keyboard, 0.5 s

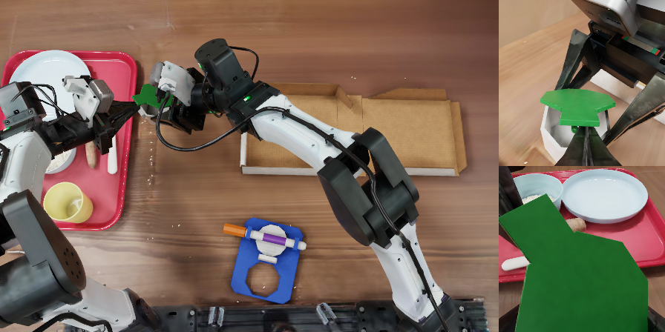R -177 782 363, -87 48 13, 15 0 99, 63. L -219 738 334, 78 34 53, 58 -10 -81, 0. Camera 905, -1 96 29, 100 1 0

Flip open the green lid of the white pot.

R> d4 f48 s29 e12 x12 L> a10 f16 s9 k1 e3 j1
